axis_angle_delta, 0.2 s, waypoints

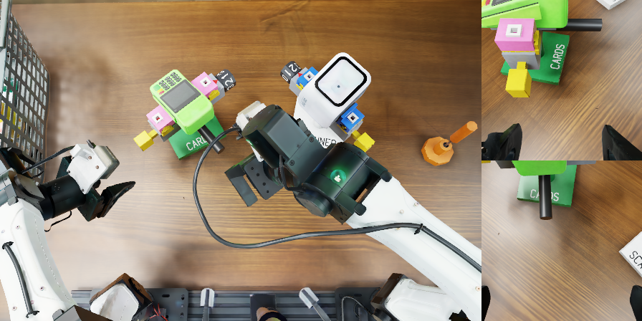R 249 4 236, 41 31 -86, 60 -80 0, 102. L 238 267 183, 51 -58 -64, -76 -65 -2, 56. Camera 30 32 906, 30 1 -95, 0 -100 -1

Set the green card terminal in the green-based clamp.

right rotation: 0.48 0.71 0.51 0.1; gripper: 10.2
left position: 0.0 0.0 0.2; rotation: -0.05 -1.00 0.00 0.2; gripper: 5.6
